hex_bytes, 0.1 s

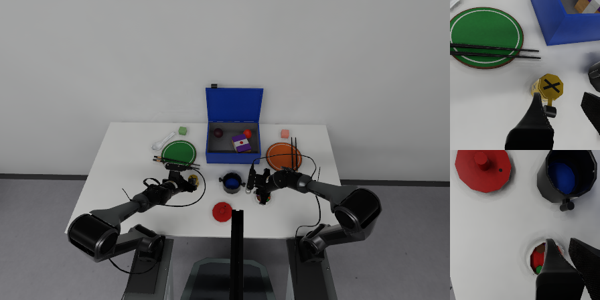R 127 909 405, -32 92 21, 20 -15 97, 22. L -164 892 441, 30 74 60, 95 -16 -28, 55. Camera 988, -1 83 55, 100 1 0

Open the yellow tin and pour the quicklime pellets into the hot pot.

9297F88A878B8FD85CC817E77F57CF7E482D66F73C
